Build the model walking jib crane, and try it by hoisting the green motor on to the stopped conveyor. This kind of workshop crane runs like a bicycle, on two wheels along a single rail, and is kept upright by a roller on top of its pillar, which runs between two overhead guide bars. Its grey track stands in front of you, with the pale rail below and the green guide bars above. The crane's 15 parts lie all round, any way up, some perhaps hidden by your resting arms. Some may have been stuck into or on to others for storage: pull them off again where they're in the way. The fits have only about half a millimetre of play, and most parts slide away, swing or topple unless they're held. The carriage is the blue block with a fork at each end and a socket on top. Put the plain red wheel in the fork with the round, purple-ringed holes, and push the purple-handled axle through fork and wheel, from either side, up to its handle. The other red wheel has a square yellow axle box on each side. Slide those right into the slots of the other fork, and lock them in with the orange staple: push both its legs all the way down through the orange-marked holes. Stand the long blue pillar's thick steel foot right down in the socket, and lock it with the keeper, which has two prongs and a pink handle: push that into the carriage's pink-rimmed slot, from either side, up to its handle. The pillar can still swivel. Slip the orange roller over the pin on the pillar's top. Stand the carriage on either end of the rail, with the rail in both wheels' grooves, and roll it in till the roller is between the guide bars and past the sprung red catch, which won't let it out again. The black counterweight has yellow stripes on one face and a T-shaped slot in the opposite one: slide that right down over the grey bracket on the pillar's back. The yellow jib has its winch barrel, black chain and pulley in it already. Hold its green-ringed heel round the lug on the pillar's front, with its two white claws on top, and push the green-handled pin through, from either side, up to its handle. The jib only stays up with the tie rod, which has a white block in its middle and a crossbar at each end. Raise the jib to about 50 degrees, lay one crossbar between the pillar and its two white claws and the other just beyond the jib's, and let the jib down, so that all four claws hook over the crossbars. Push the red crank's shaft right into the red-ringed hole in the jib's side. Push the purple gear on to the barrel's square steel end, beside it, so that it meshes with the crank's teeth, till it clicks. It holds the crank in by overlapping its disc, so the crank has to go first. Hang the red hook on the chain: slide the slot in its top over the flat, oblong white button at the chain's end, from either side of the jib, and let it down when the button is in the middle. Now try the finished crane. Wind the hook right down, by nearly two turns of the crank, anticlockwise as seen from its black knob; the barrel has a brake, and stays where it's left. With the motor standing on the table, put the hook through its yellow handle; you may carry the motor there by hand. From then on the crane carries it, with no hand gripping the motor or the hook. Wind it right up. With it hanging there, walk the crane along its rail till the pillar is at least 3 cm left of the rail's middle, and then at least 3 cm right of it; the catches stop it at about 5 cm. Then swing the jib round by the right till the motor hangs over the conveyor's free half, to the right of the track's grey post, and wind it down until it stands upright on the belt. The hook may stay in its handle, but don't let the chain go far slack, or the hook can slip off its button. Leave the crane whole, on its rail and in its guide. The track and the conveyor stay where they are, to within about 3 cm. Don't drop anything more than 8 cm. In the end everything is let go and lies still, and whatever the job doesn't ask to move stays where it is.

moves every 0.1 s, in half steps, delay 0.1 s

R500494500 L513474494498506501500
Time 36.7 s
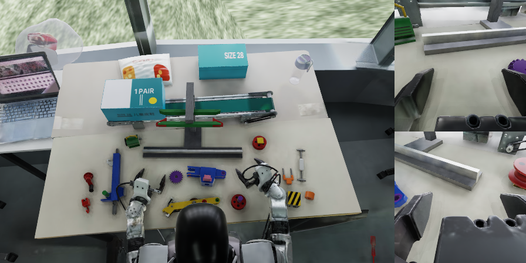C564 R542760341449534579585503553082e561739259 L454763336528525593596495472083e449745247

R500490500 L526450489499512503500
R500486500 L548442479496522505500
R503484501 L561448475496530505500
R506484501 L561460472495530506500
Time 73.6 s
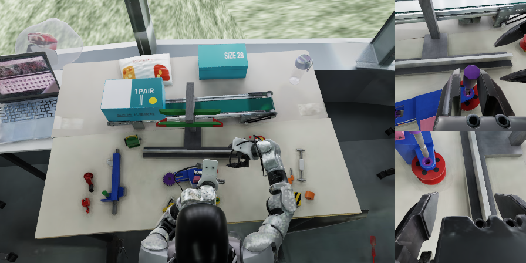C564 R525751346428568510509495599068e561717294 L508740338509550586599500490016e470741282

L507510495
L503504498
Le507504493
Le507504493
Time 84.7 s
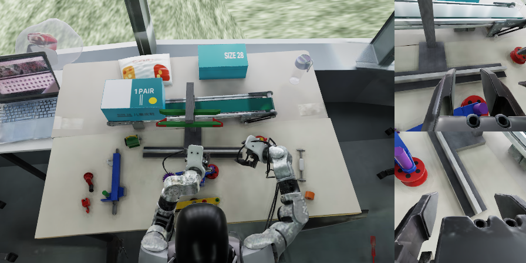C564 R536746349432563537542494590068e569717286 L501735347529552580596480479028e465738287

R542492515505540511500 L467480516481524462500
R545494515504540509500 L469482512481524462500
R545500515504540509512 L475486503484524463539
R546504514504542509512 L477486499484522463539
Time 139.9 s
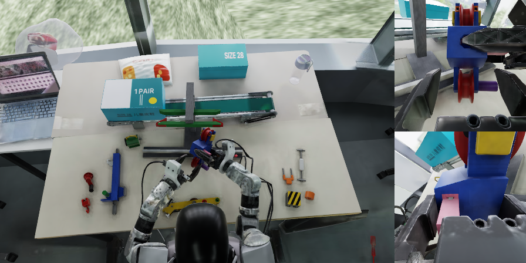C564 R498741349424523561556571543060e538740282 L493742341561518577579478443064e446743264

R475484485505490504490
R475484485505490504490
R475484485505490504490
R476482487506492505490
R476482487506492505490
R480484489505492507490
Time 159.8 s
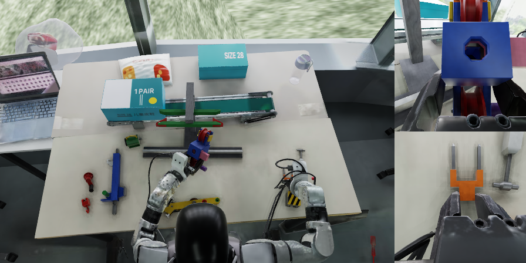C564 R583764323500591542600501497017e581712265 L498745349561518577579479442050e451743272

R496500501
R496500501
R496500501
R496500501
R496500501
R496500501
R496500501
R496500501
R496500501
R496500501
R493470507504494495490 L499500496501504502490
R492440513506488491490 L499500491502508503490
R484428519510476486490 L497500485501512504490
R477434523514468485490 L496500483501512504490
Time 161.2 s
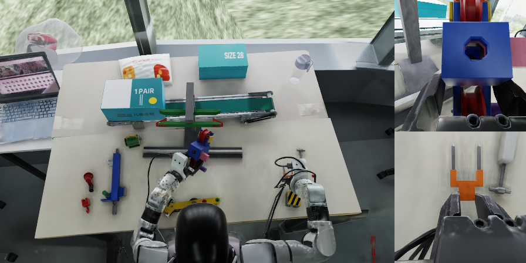C564 R583757325501590545600497502017e581709265 L498745348563519575578480440050e450743271

R467446523513462484490 L497498482501512504490
R469452522514460481490 L497500482499512506490
R468460517512460479490 L497500482499512506490
R466464514512460479490 L497502482499512506490
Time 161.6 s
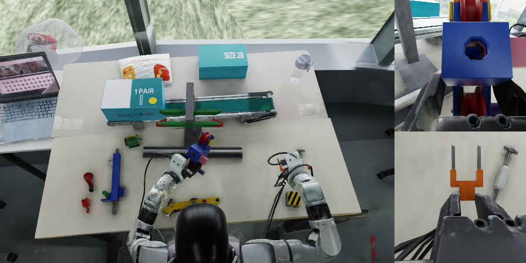C564 R577747328499586552596487524017e582703265 L497745345568520571574483435050e447742271

R469466512511462478490 L497502482499512506490
R472468512511462478490 L496502483498512504490
R476468514513464476490 L497502482498512504490
R477470516513464476490 L496502483498512504490
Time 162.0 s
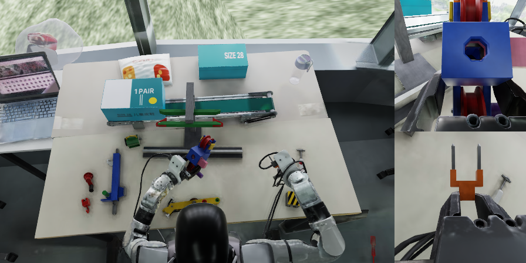C564 R572741331496582557585473545017e582698265 L497745342572522566569484429050e445741271

R477470516515464475490 L496502483499510506490
R477470516515464475490 L493502483499510506490
R475468517516462477490 L495502482499512506490
R477470516515462475490 L493504483499512506490
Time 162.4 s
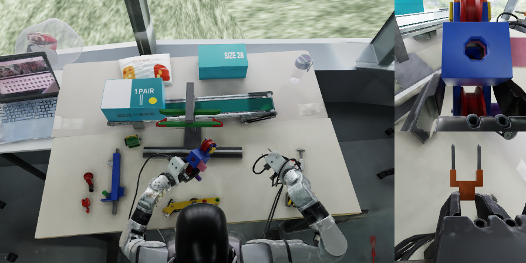C564 R567735333493578562569459560017e582694264 L497745339576524560564487425050e442739270

R477472513515464475490 L494504485499512506490
R476472514515464475490 L494502485499510506490
R475476510513462476490 L494500485499510506490
R474476508513462476490 L493500483498510504490
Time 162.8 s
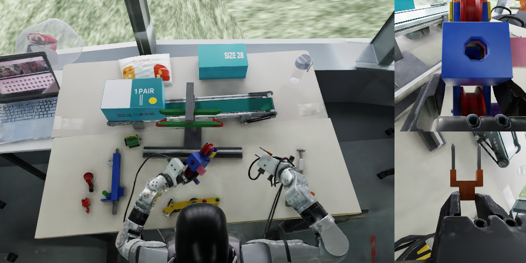C564 R562731335489575565547446570017e581690264 L497745336579527555559489420050e440738270

R471476508513462476490 L493502483498510504490
R468470510514460478490 L491502484498510504490
R470476506512460479490 L493502486499510506490
R470484502512460479490 L493502486499510506490
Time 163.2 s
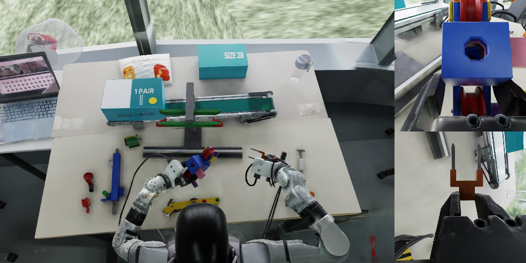C564 R556728335482573566522437575017e581687264 L496745333582529549553490416050e438737270

R466478504516460481490 L493500486499512506490
R465476502516460481490 L493498486499510506490
R466478500516460484490 L491498487501510504490
R467480498516460484490 L493498486501510504490
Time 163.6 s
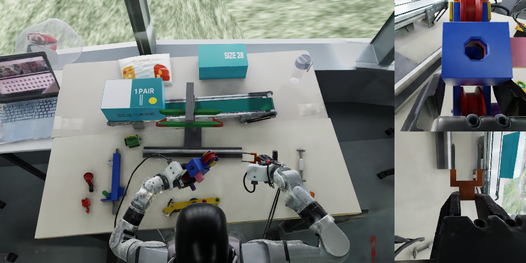C564 R549725335473571565496431573017e581687263 L496745330585532542547491412050e436735270

R470480499516462489490 L492500488499508506490
R477482499515468490490 L492502491499508506490
R483484500513474494490 L491500494498506504490
R492488503509486496490 L491502497
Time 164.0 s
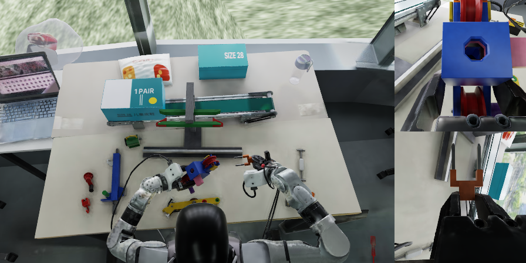C564 R543723334463568563475427564017e581687263 L496745327587533536541492409050e435734270

R495490503509490499490 L488502501499500503490
R494492502509490499490e504518499 L490502500
R491488501510486500490 L489502498499502503490
R491486501510484498490 L491502497
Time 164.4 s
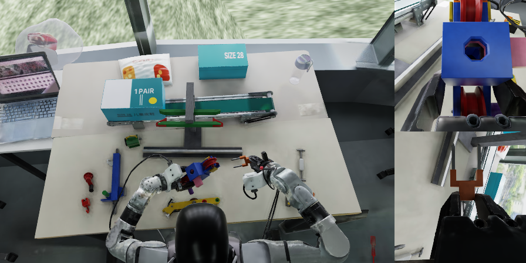C564 R541721333458566562469425558017e581688263 L496745326588534534539493408050e434733270

R494490502509486499490 L491502497499502503490
R499494503504492499490 L491502501
R503498505 L491502504
R506498505 L491502504
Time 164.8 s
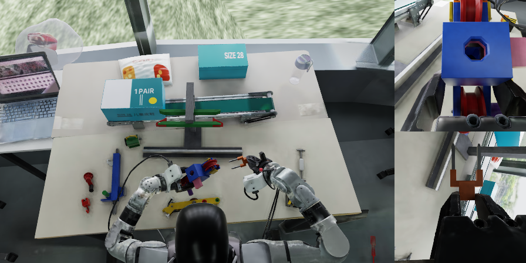C564 R539720333453564561463423552017e581690263 L496744325588534532536493407050e434733269

R506500505 L490502507
R506498505 L490502507
R506500505 L490502507
R506498505 L490502507
R506498505 L490502507
R506498505 L492502506
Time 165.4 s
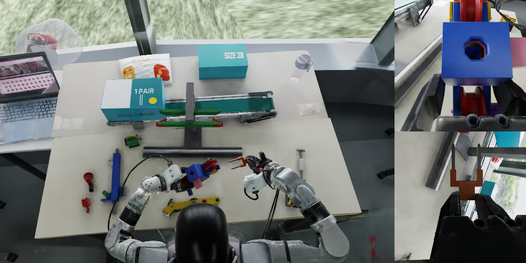C564 R539720333453564560463423552017e581690263 L495745325588535532536493407050e434732269

R506498505 L493502505
R506498505 L495500503
R506498505 L497500502
R505498504
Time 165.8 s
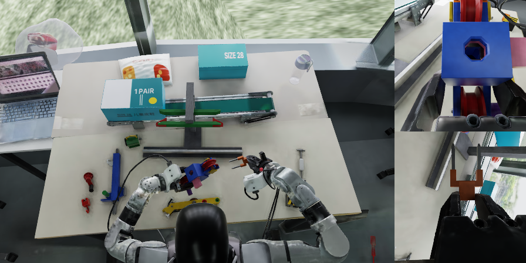C564 R539720333453564561463423552017e581690263 L495745326588535533537493407050e434732269

hold
hold
hold
hold
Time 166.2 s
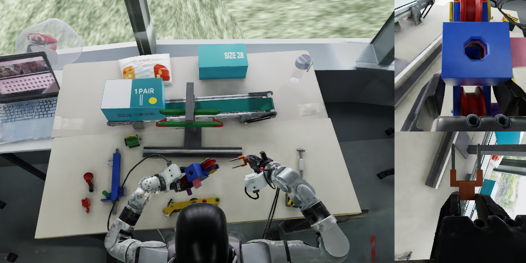C564 R540719333453564561464423552017e581690263 L495745326588535533538493408050e434732269

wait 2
R487494495507486500490 L498500494499504503490
R475486488514472500490 L496502488498508504490
R465480481519460499490 L497500482499512506490
R464482476518458497490 L502498482501514504490
R465486473518458497490 L502498482501514504490
